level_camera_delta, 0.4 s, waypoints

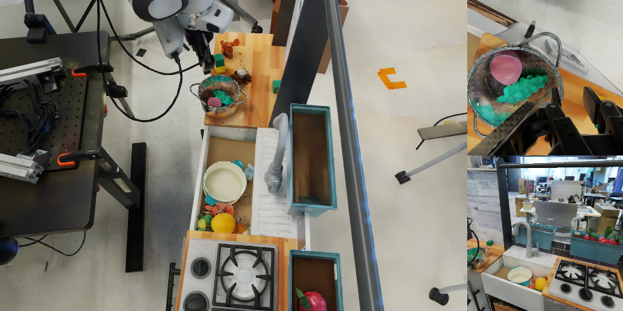R -88 670 634, 3 100 3, -40 -1 92, 28. Camera 779, 0 89 46, 100 1 0

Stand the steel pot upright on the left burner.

R512506503500499499499
